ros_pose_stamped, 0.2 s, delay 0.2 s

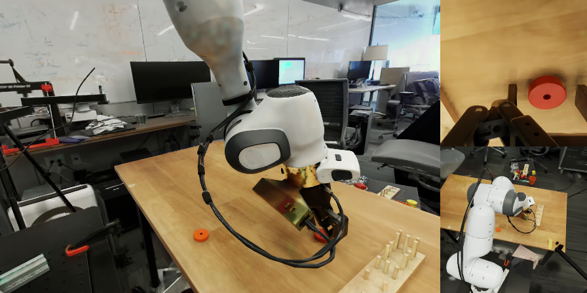R 613 -118 16, 31 -7 -95, 19 98 0, 55. Camera 206 -346 367, 51 80 -30, 84 -55 -5
pose: {position: {x: 0.6130, y: -0.1181, z: 0.0159}, orientation: {x: 0.095, y: 0.982, z: -0.018, w: 0.162}}
gripper: {position: 0.0550}

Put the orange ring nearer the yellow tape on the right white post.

pose: {position: {x: 0.6131, y: -0.1173, z: 0.0174}, orientation: {x: 0.094, y: 0.982, z: -0.019, w: 0.162}}
gripper: {position: 0.0556}
